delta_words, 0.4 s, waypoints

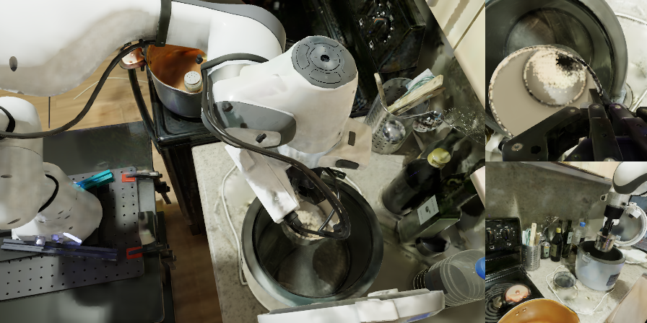R 95 685 280, 2 100 -2, -51 2 86, 4. Camera 989, 0 90 44, 100 0 0

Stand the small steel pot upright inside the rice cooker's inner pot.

R right 42 down 4 near 33 tipnear 1 cw 1 close 4
